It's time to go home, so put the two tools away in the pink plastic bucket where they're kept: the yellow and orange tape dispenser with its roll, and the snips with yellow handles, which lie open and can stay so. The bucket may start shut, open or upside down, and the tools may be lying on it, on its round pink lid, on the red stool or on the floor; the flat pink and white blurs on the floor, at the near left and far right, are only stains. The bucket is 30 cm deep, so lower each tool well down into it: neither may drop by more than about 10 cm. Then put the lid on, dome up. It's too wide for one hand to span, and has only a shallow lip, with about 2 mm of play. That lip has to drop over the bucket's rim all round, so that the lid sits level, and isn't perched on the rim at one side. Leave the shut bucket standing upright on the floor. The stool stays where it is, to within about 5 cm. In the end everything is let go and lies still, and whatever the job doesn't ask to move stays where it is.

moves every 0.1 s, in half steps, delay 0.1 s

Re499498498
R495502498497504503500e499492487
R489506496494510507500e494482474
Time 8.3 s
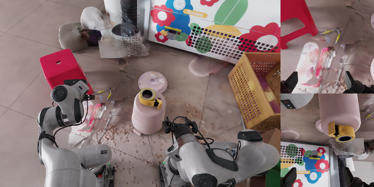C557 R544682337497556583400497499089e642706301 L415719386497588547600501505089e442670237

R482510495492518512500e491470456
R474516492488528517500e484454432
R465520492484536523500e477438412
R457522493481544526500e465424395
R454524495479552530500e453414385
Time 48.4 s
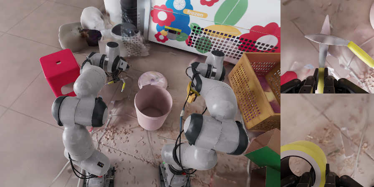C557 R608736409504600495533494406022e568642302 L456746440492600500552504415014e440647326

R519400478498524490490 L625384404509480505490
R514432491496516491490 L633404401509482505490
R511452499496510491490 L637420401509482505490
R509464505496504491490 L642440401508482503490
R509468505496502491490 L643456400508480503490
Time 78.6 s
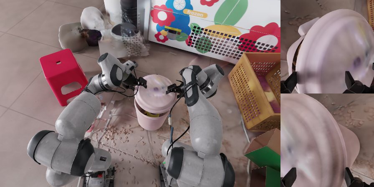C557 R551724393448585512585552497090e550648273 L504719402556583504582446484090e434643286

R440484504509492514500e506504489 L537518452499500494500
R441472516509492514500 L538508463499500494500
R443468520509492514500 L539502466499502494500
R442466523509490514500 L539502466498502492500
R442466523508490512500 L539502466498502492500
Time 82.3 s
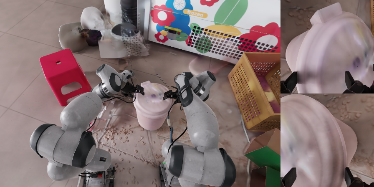C557 R549739392451587507587549493090e551647276 L502737401561579500579439489090e434642293

R440482523493490510500 L541504470486504498500
R442480523493490510500 L541504470486504498500
R442480523493490510500 L540504468486504498500
R442480523493490510500 L540504468486504498500
R440480523493492510500 L541504470488504497500
R441480525493492510500 L541504470488504497500
R441480525495492509500 L541504470488504497500
R441480525495492509500 L541504470488504497500
R441480525495492509500 L541504470488504497500
R451482523496492511500 L531504472487504500500
R461484520496492511500 L521506475487504501500
R476488520497492512500 L506506480488502503500
R492490517498494514500 L491508485489500505500
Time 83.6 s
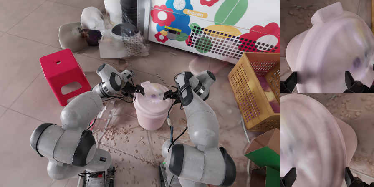C557 R549740391451587506587549492090e551646277 L502738401560580498579440490090e434642293

R506494517498494514500 L475508489491500509500
R522496519500496513500 L460508494492498510500
R534486517502496514500 L449500491491498509500
R543474513504496514500 L444488484492496506500
R549446501505496515500 L440464466491498500500
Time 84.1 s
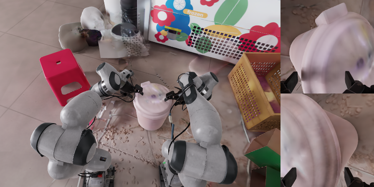C557 R552741390446584504584554491089e552645279 L499738402558581497581442490089e434642293

R554420493506496517500 L439440449493498494500
R558402486507496515500 L437426436494498492500
R560394483506496513500 L437420430496500491500
R551408487506494508500 L445438433497500493500
R543426493507494506500 L453460438
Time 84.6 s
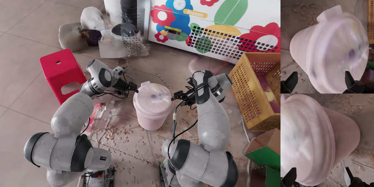C557 R560731385437578505577563490089e553646277 L491726398563577496577437492089e431643286

R529450502505494502500 L467486449
R521466508504494500500 L476502458
R517476512504494498500 L481512465495500503500
R517478514504494498500 L483514468495500503500
R517478514504494498500 L483514468495500503500
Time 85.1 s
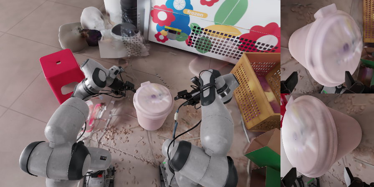C557 R562726383435576506576565491089e553646276 L488721395565576496575435491089e430644280

R517478514504494498500 L482512471495500503500
R516482515 L484508474
R512490512 L489504481
R507498510 L495500489
R503502505 L499500494
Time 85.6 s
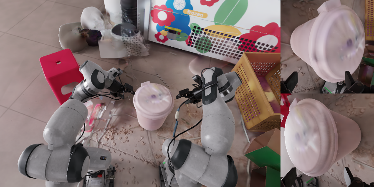C557 R564723384436576507576565494089e553646277 L486723391564576495576435492089e430644279

R499504503
hold
L502500504
L502500504
L502500504
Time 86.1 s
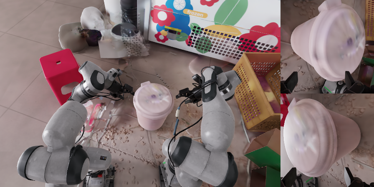C557 R565723385436576505576565494089e553645279 L486723390564576495576436493089e429645277

L502500504
L502500504
L502500504
L502500504
L502500504
L502500504
L502500504
L502500504
R499504498 L502500504
R499504498 L502500504
L502498504
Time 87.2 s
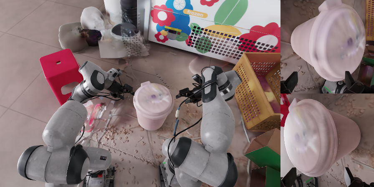C557 R565723384436576506576564495089e553646278 L486723390564576495576436493089e429645277

hold
hold
hold
hold
hold
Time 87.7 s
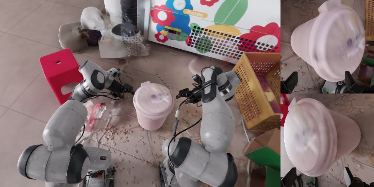C557 R564723384436576505576565494089e553646278 L486722391564576495576436493089e429644278

hold
hold
hold
hold
hold
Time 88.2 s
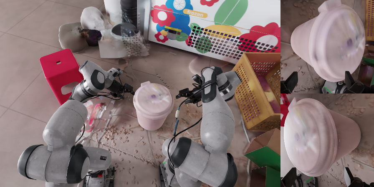C557 R564723384436576505576565494089e553646278 L486723391564577495576436493089e429644278

hold
hold
hold
hold
hold
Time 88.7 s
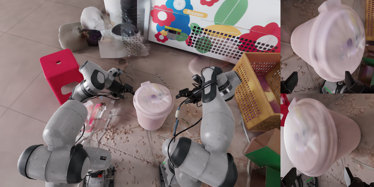C557 R564723384436576505576565494089e553646278 L486723391564577495576436493089e429644278

done
